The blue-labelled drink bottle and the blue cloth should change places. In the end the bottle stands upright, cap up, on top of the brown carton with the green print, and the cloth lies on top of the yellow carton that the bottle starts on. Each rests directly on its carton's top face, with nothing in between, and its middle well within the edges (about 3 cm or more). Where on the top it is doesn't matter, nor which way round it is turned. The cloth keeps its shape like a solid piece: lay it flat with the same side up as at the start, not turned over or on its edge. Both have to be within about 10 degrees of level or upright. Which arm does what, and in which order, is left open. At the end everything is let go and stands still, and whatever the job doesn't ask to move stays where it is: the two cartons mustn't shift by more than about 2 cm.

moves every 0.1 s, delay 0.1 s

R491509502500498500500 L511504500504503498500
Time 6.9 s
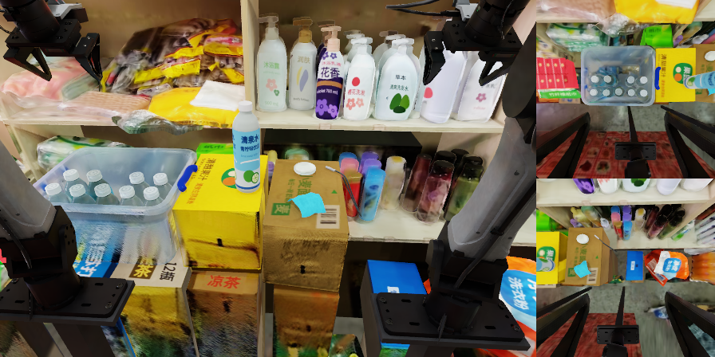C533 R583540396502588547600501495098 L406541405502590544600500495098

R481519504499497500500 L521508500508505497500
R467530506500494500500 L537511498513509494500
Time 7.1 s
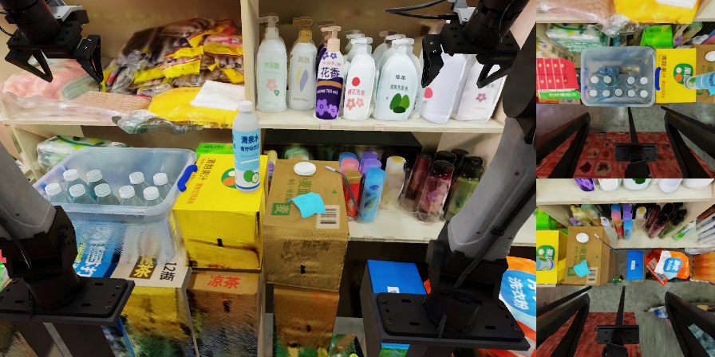C533 R581544397500590545600501499098 L407543406503589546600500493098

R460534505501494499500 L549510495517512492500
R457536504501495500500 L555511494518513490500
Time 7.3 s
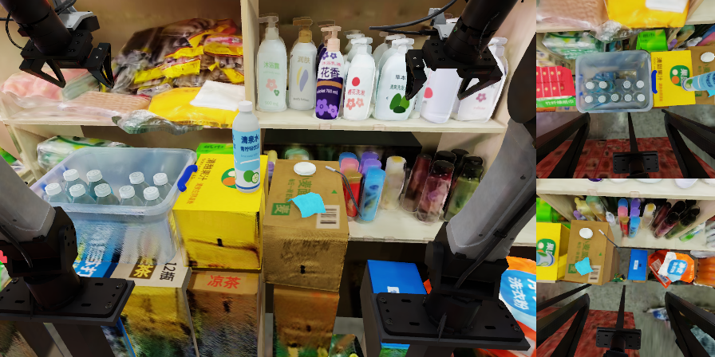C533 R573551399497590544600501506098 L414545406508583555599500487098

R457538505500496500500 L556514493517513489500
R458539506500497500500 L555517494516513488500
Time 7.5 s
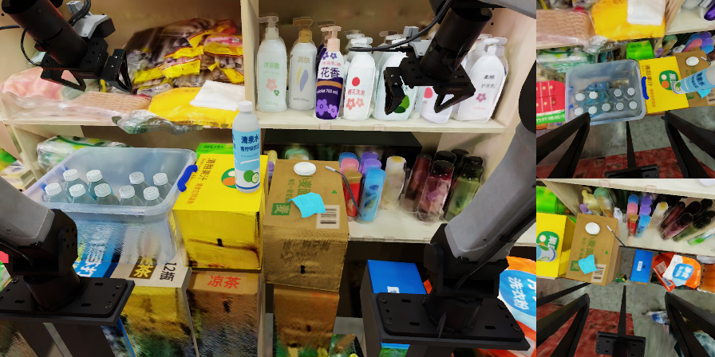C533 R565559400494590544599501512098 L424548406516576563598498478098

R458540506500497500500 L554518493516513489500
R459540506500497500500 L553518493516513489500
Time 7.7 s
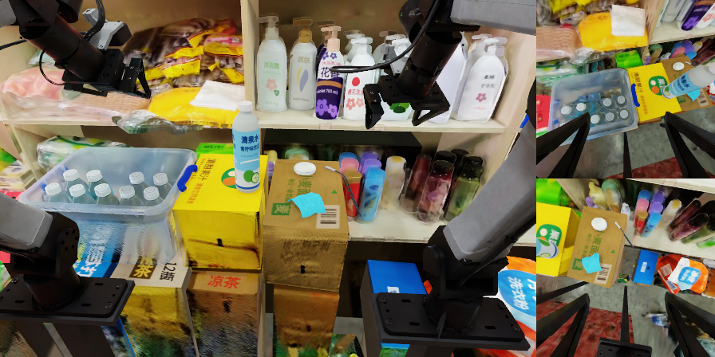C533 R557566401492590543599500517098 L433551407526567570595496469098

R459542507499497500500 L551518493515512490500
R459546508498497499500 L548519495515511491500
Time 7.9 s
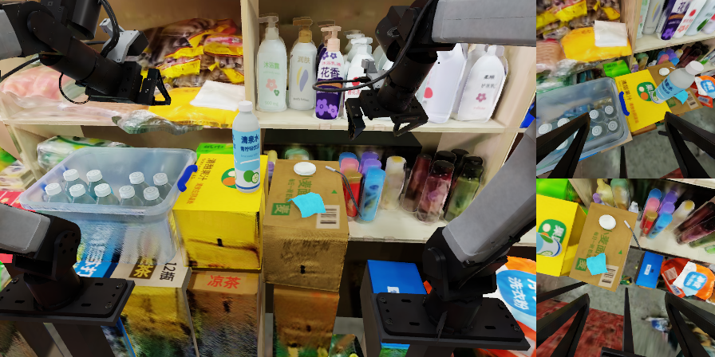C533 R550573403490590543598500521098 L443553406537557573591494459098

R459548508498497499500 L546521496515510492500
R461549508498497499500 L545522497515510493500
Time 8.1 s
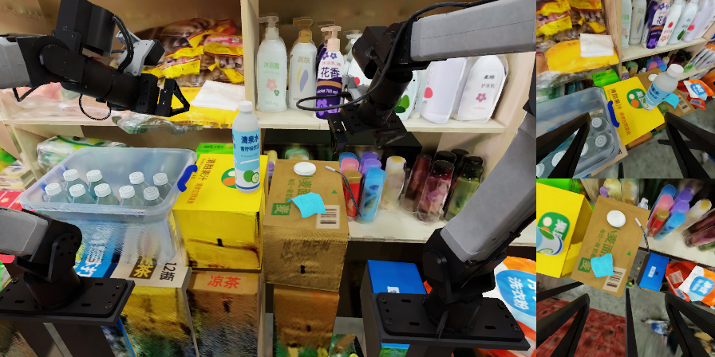C533 R542582404489590542597500526098 L453556406546546576587493451098

R462549508498496499500 L544523498515509494500
R464550508498496499500 L543525500515510494500
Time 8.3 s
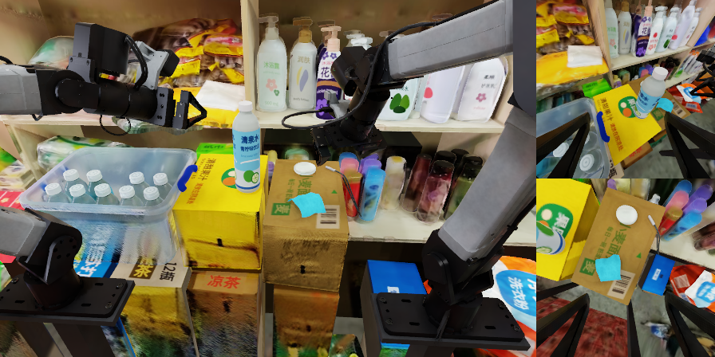C533 R535590406487590541596500530098 L462558406554534577583495444098

R466551508498495499500 L541531502514510496500
R476543506498497499500 L532532504509507499500
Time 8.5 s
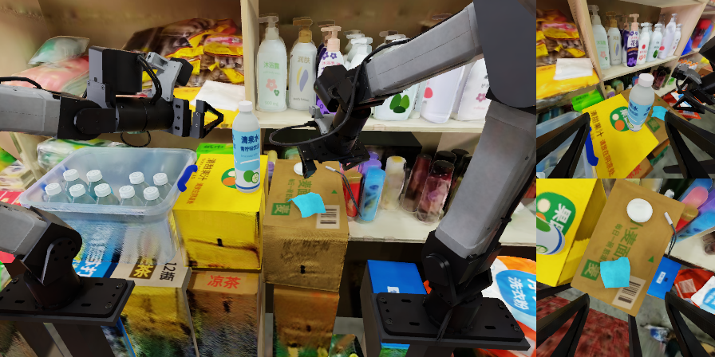C533 R528599408486591540594500534098 L469561407560522577579496439098

R484535504 L525530505505505502500
R492519503 L513518503503503502500
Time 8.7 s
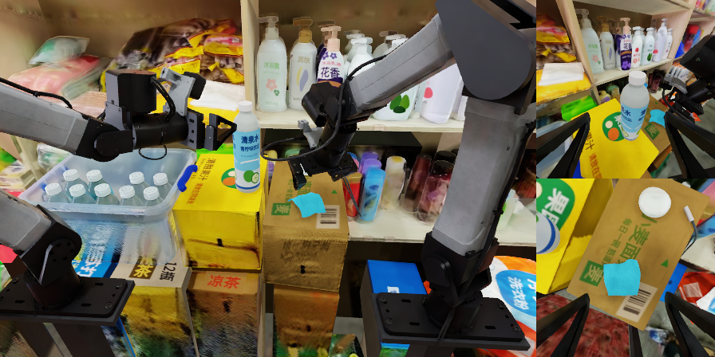C533 R525606408486591538593500536098 L474567408563520575577497436098

R496508502 L505508500
R498502501 L501501498
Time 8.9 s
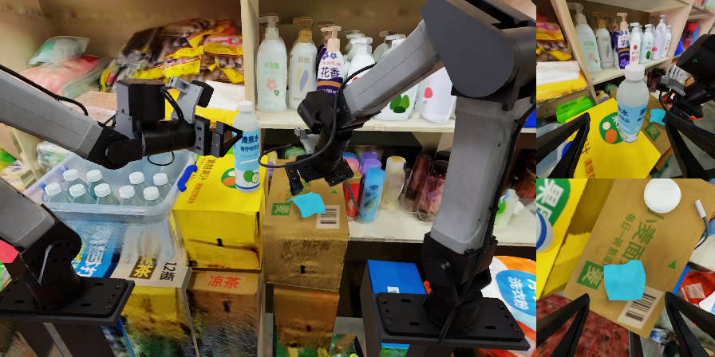C533 R525608408486592537593500536098 L475569409563521575576498436098

R498500502 L501499498
R498500501 L501499498
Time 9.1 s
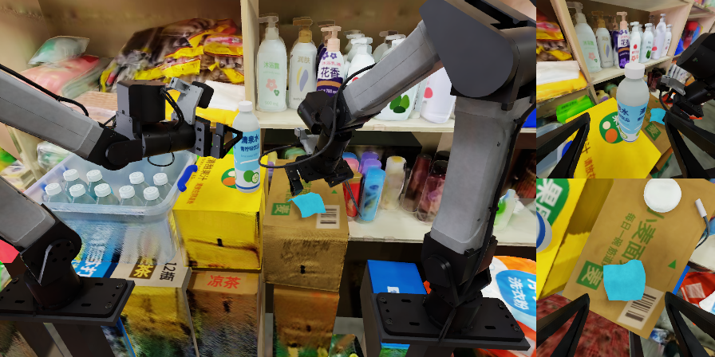C533 R525608409486591538594500535098 L475569409563521575576498436098

L501499498
L501500498
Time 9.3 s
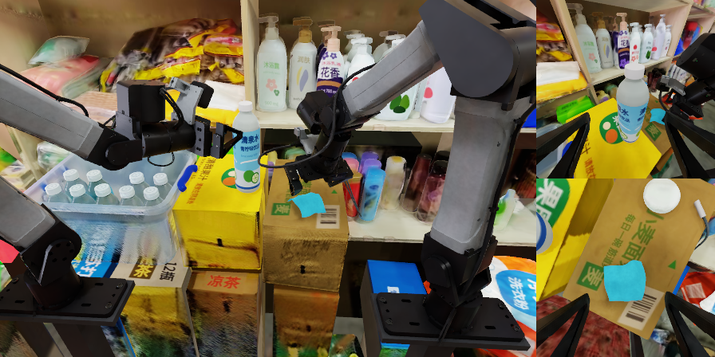C533 R524607409486591538594500535098 L475569409563520575576499435098

hold
hold
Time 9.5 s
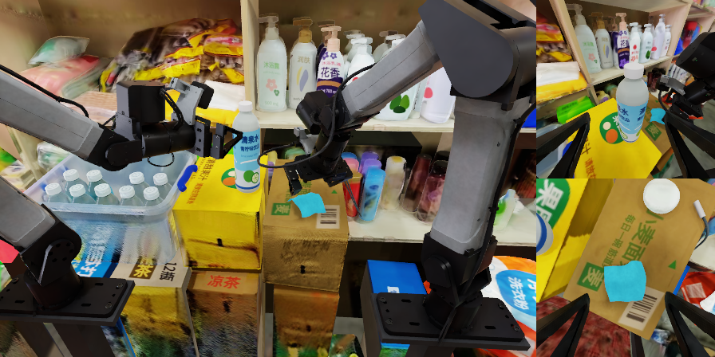C533 R524608409486591539594500534098 L475569408564520575576500435098

hold
hold
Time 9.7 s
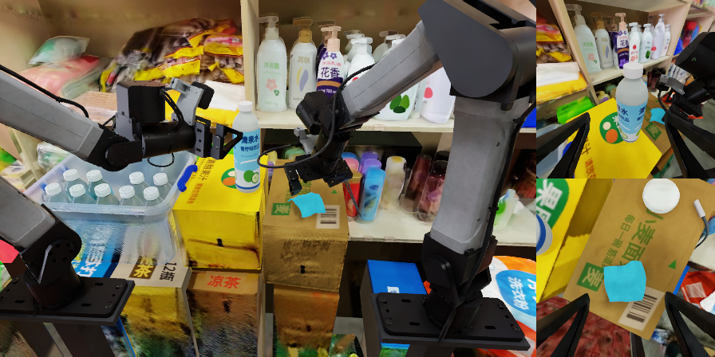C533 R524608409486591539594500534098 L476569408564520575576500435098

R499513502500498500500 L508503502
R498526504 L516507504
R499533502498497499500 L523516515
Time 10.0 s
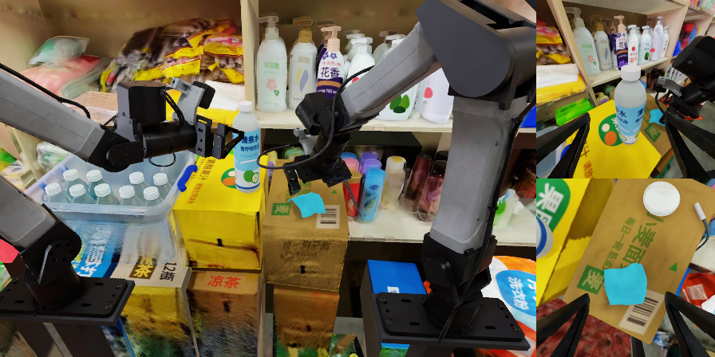C533 R523611410485590541594500534098 L478570408565519573575500434098

R501531500497497499500 L526517527
R500520502 L525510532
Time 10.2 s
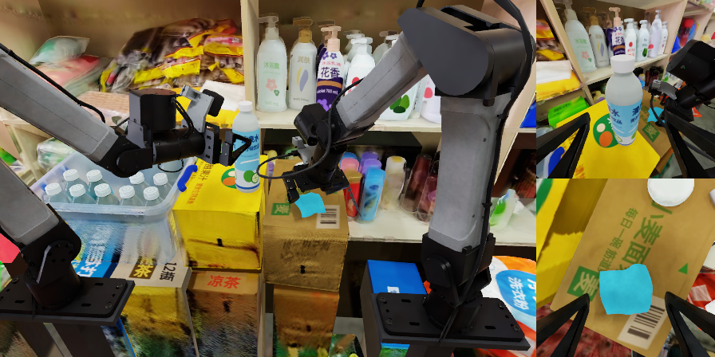C533 R524617410486591539594500534098 L482576411565521573575500434098

R499513502 L523504530501498498500
R500506501 L517498523501498498500
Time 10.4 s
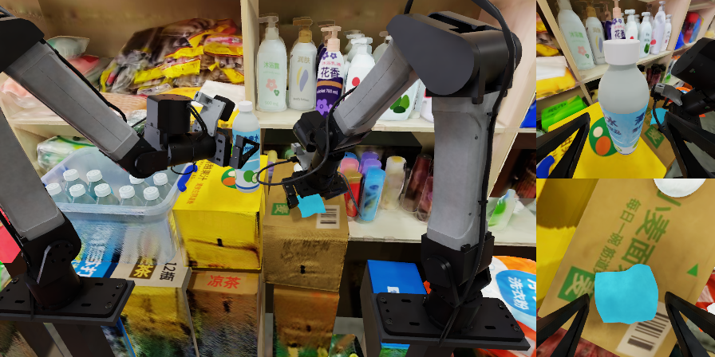C533 R523620411486591539594499535098 L486578415565522573575501434098

R501502500 L512496518501498498500
R501500501 L509493514502498498500
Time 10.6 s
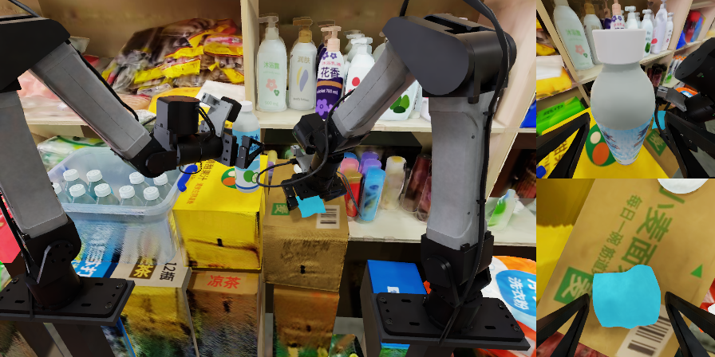C533 R523620411486591539594499535098 L487579417564522573575501434098

L508493513502498497500
L506493511501498498500
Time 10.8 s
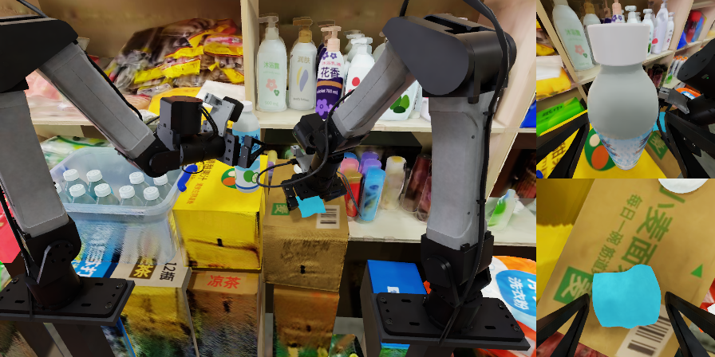C533 R523620411486591538594499535098 L488580418564522574575501434098

L505492509
L504490508
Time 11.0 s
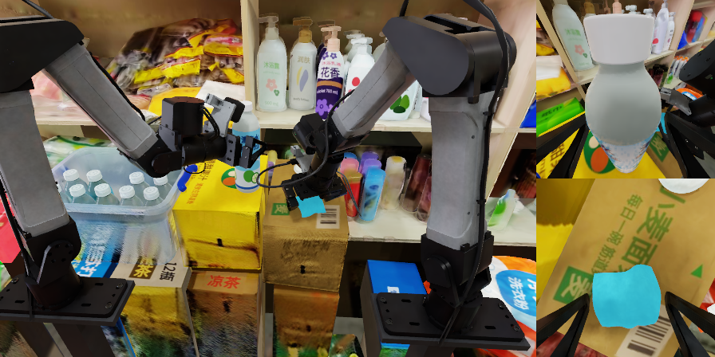C533 R523620411486591538593499536098 L488580419564521574575501434098

L504492507
L503493506
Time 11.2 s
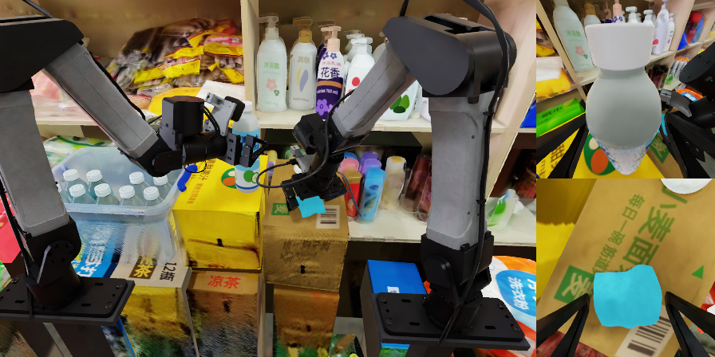C533 R523620410486591538593499537098 L489580419564521574576501434098

L503493507
L503495505
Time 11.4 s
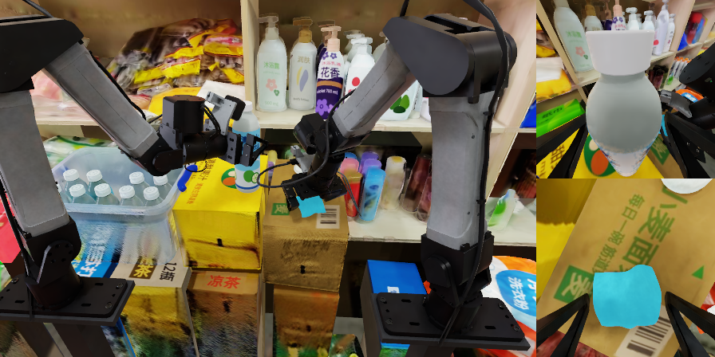C533 R523620411485591538593500537098 L489578420564520574576501435098

L502498503
hold
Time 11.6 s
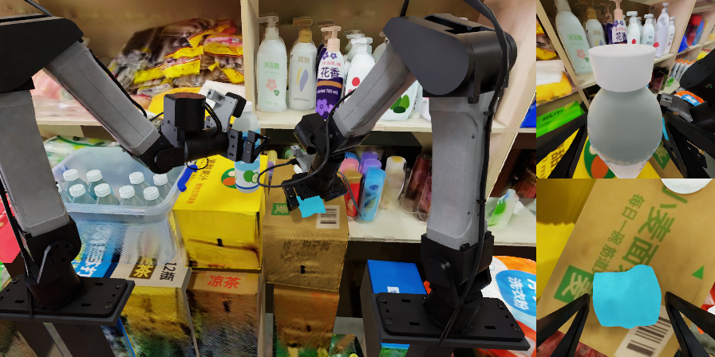C533 R523620411485591538593500537098 L489578420563520575576501435098

hold
hold
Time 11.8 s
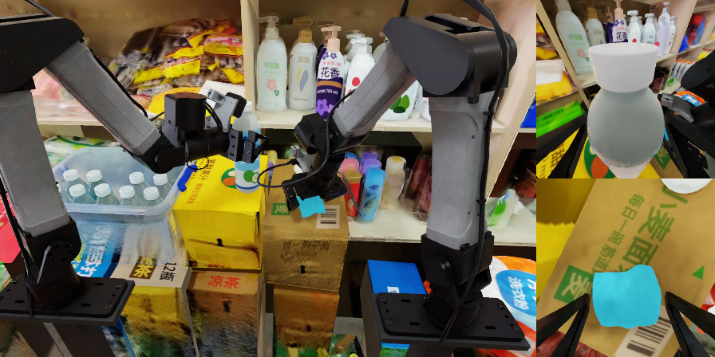C533 R523620411485591538593500537098 L489578420563520575576501435098

hold
hold
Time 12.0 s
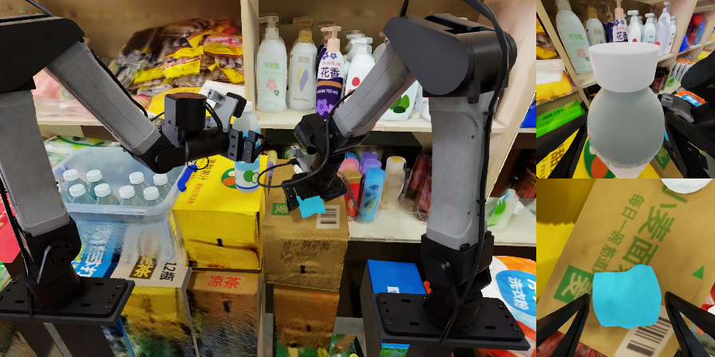C533 R523620411485591538593500537098 L489578420563520575576500435098

R499500500501500500462 L500500500500501500460
R499499500501500500462 L500500500500501500460
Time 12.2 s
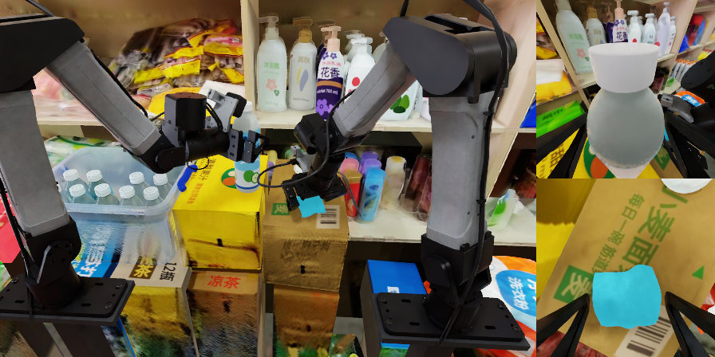C533 R523620411485591538593500537078 L489578420563520575576500435077

R500500500500500500483 L500500500500500500460
R500500499500500499495 L500500500500500500460
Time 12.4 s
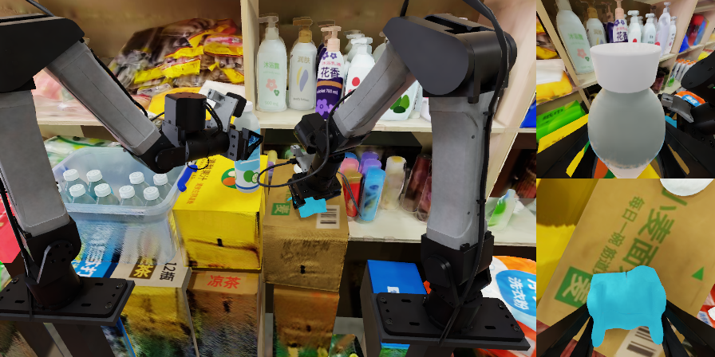C533 R523620411485591538593500537066 L489578420563520575576500436061

R500500499500500499495 L500500500500500500460
R500500499500500499495 L500500500500501500460
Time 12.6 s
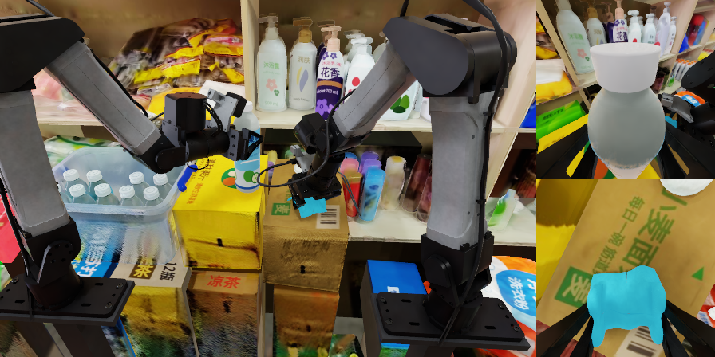C533 R523620411485591538593500537066 L489578420563520575576500436061

R500491499500500500505 L500491500
R500482499 L500482500
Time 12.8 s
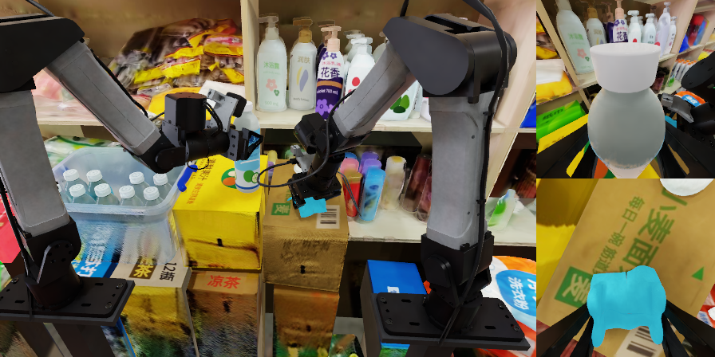C533 R523620411485591538593500537066 L490578421563521575576500436061

R499467500 L499467499
R497452504 L498452498503500498490
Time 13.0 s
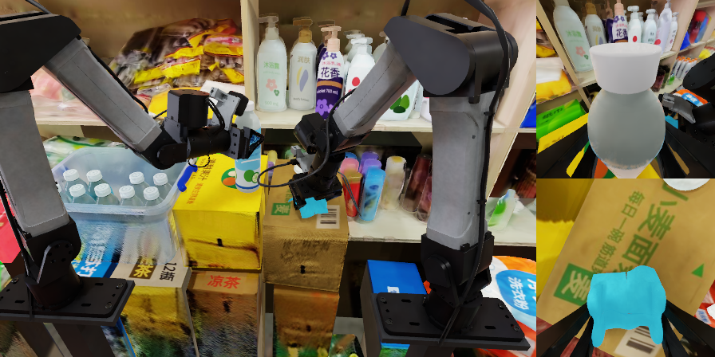C533 R525619408487593534593499537066 L490578421562526574576500435060

R494449511505500503500 L499446498505500496490
R491450516508500504500 L501441501508500493490
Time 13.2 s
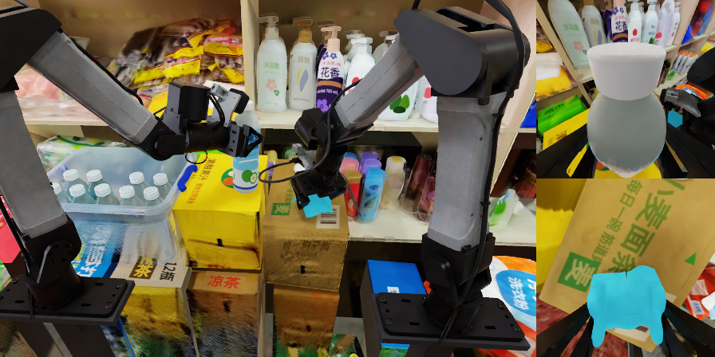C533 R525614407488594532593499537066 L489578419561532572576501435060

R492464513507500504500 L502441504510500491490
R494475509506500503500 L503442505512500489490
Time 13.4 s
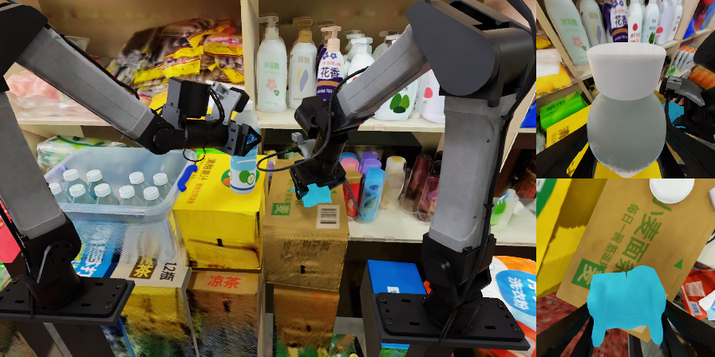C533 R524610409487593534593499537066 L488577419561534572576501435060

R495480508505500503500 L503444505512500489490
R495481508505500503500 L503447504511500490490
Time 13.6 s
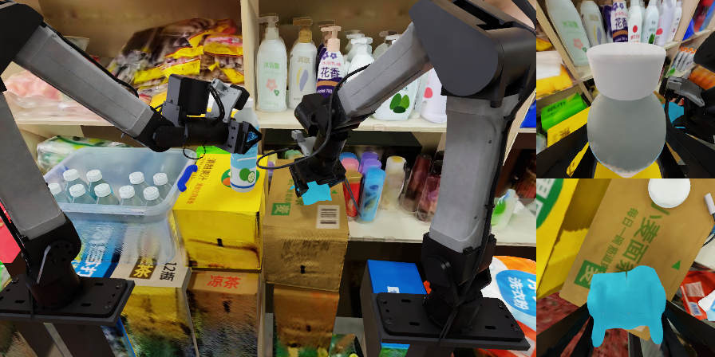C533 R524610409487593534593499537066 L489576419561534572576501435060

R495481508505500503500 L503447503511500490490
R495481508505500503500 L503447504511500490490
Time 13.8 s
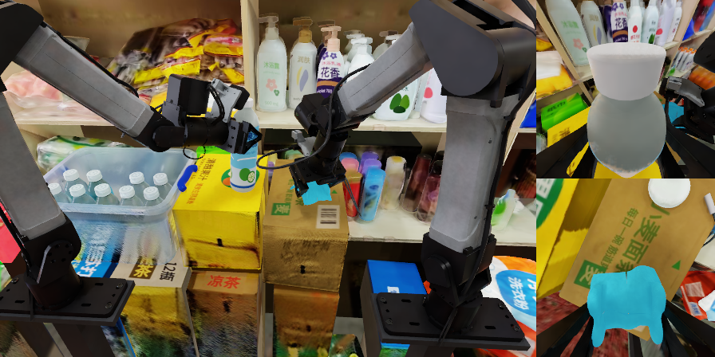C533 R524609409487593535593499537066 L489575420561532572576501435060

R495483507504500502500 L502453503510500491490
R497489505 L501468502507500493490
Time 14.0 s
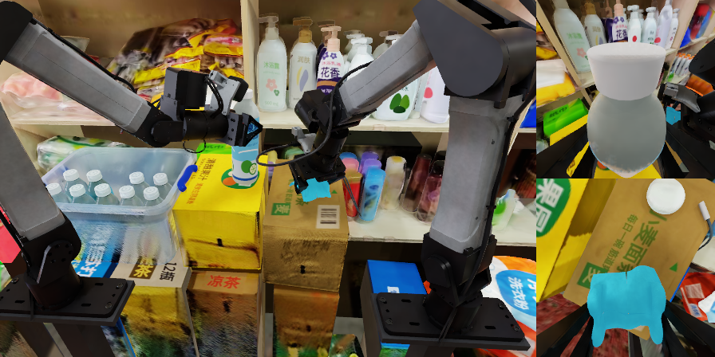C533 R523606410485592537593500537066 L490566420563524574576500435060

R499496502 L500487500503500497490
hold
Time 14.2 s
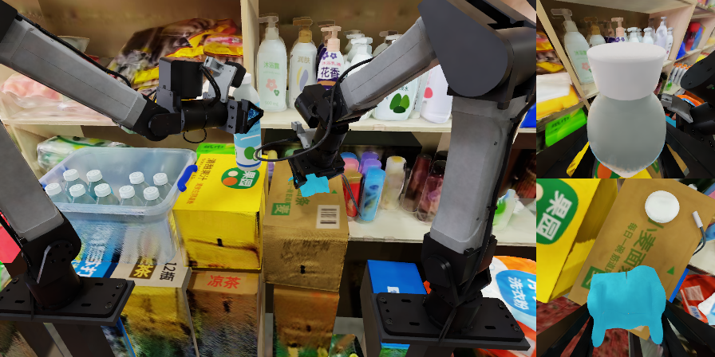C533 R523605411485591538593500537066 L490562421563520575576500435060

L500505499
L500505499
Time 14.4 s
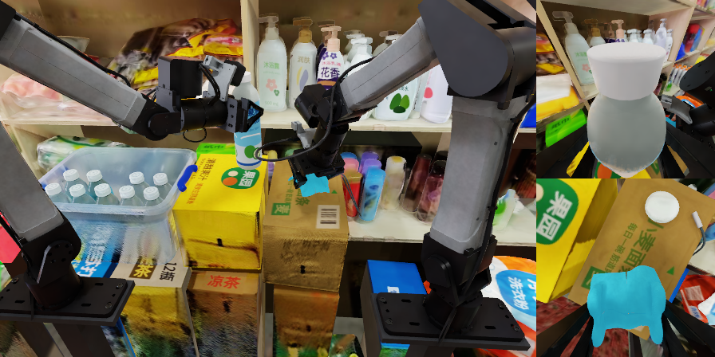C533 R523605411485591538593500537066 L490562421563520575576500435060

L499505500
L499505500
L500505500
L500505499
L500505499
L499505500
L499505500
L495505488499502501490
L491505477499503501490
L483504461499505501490
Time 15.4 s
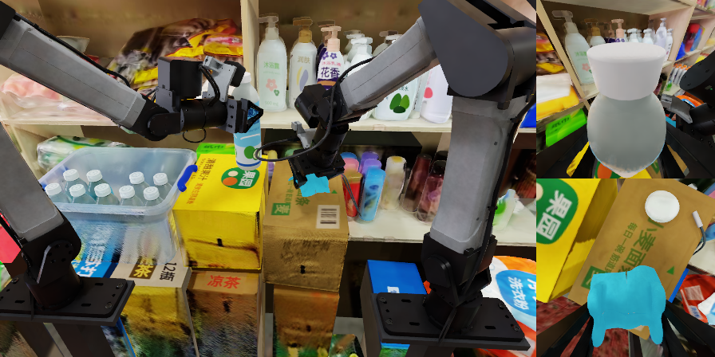C533 R523605411485591538593500537066 L488563419563521575576500435060

L481498451500508500490
L480496446501509499490
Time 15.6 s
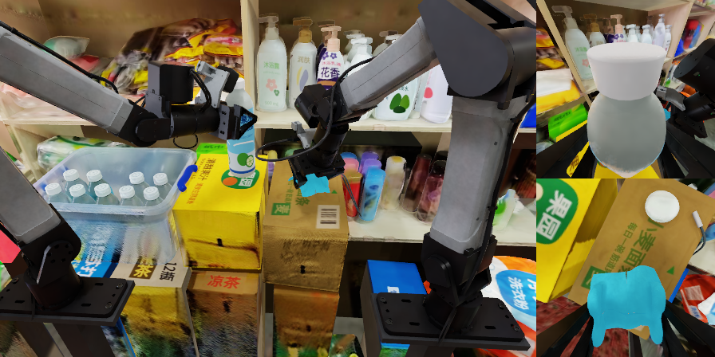C533 R523605411485591538593500537066 L484563411565522573575500433060

L481497446501510499490
L486501455501508500490
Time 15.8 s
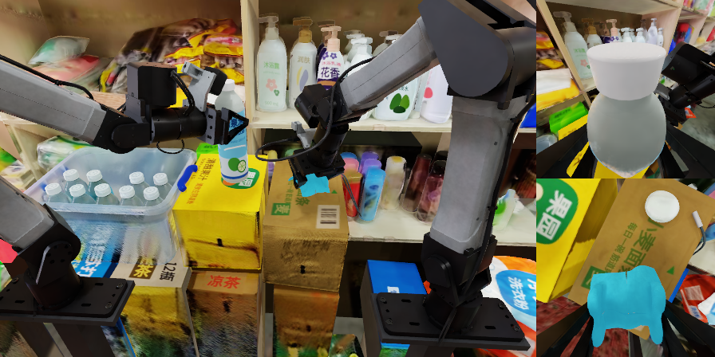C533 R523605411485591538593500537066 L481561403568520570572500430060

L490504464500507500490
R490497506500499500500 L495505479500505501490
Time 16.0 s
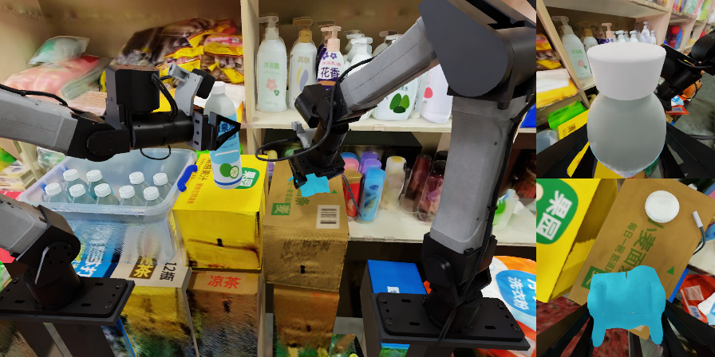C533 R523605411485591538593500537066 L479560396571519568569500428060

R479495512500498500500 L498507490499503502490
R462495522500495500500 L500508495
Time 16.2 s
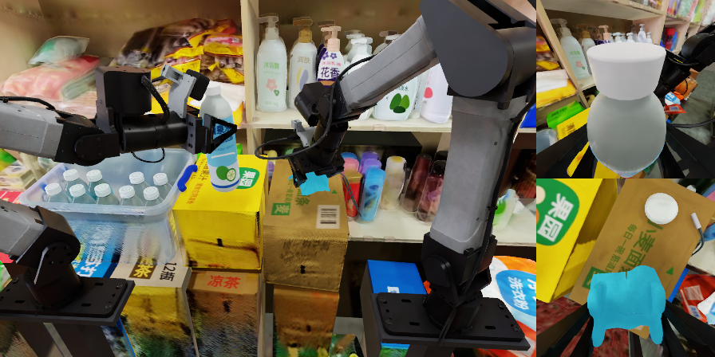C533 R521601414484590540593500537066 L478560395572518567569500427060

R450503524498493499500 L501509496
R444510527497492498500 L501508496
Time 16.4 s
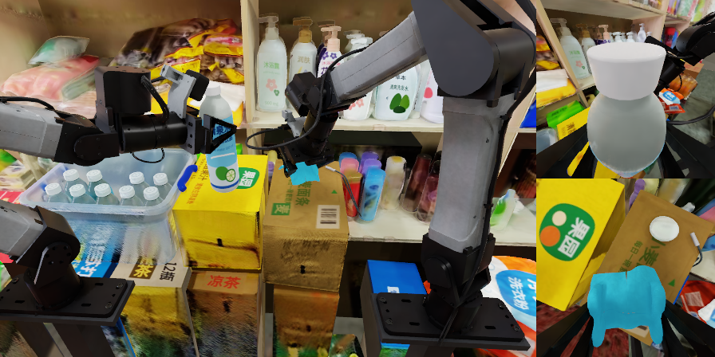C533 R513599418482590539591500541066 L478560395572519567569500427060

R442512528497492498500 L501507496
R441513529498492499500 L501507497
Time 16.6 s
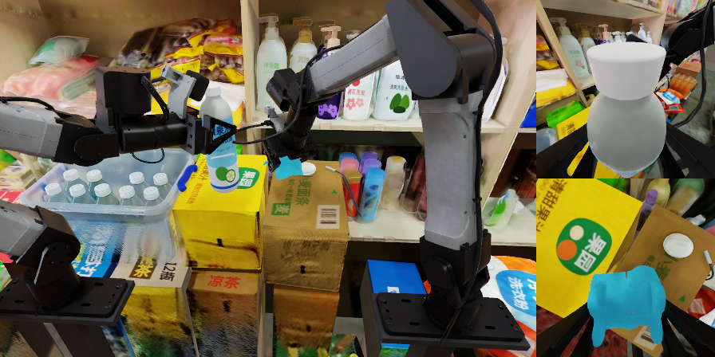C533 R503599424481591538589500545066 L478561394572519567568499427060

R441515530498492499500 L501505497
R444523527498493499500 L501502498
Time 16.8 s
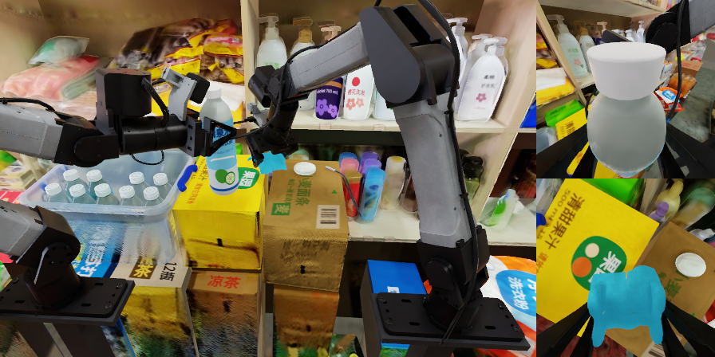C533 R493599430479590537588500548066 L478562394572520566568500426060

R447532525498494498500
R465540513497495498500
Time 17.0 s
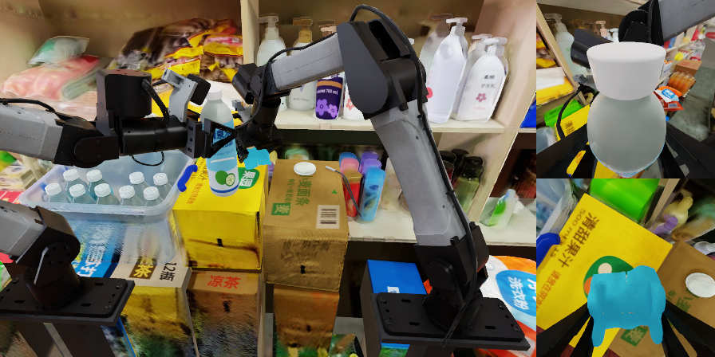C533 R484601436478590537586500550066 L478562394573521566567500426060

R481543504497497498500
R493534498497498498500
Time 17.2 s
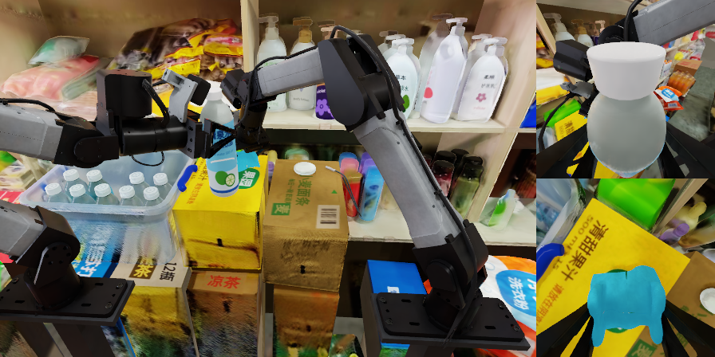C533 R480606437478591536586500552066 L478562394573521566567500426060

R495523499
R496518498
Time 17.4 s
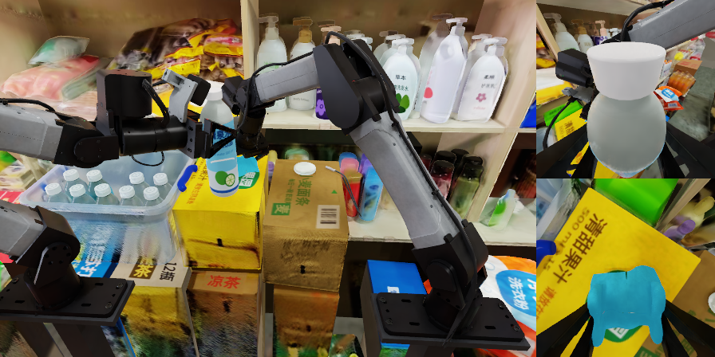C533 R480607437478591536586500552066 L478562394573521566567500426060

R496517498
R496517498
R496517498
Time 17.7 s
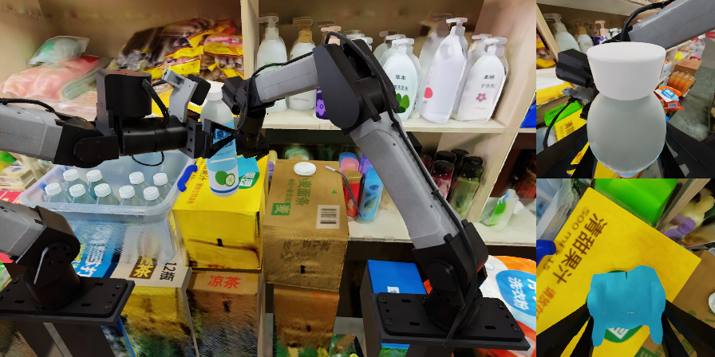C533 R480608437478591536586500552066 L478562393573521566567500426060

R497515497
R497510497
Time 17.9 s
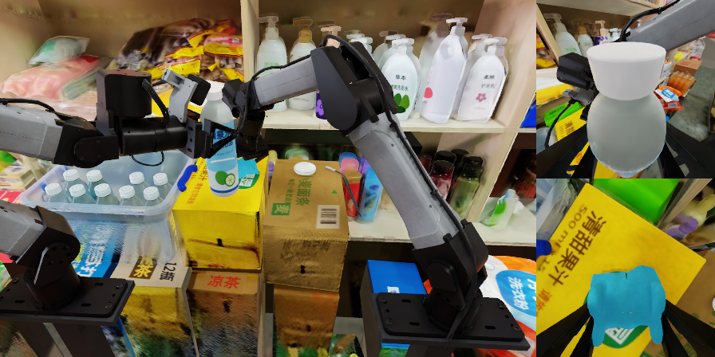C533 R480611437479591535586500552066 L478562393573521566567500426060

R497504498
R498502498
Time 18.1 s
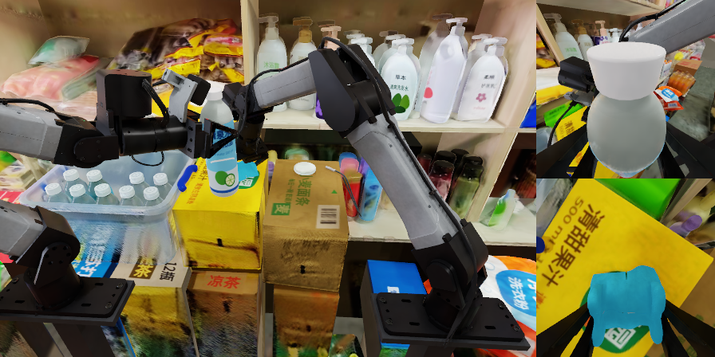C533 R480611437479591535585500552066 L478562393573521566567500426060

R498502498
R499502498
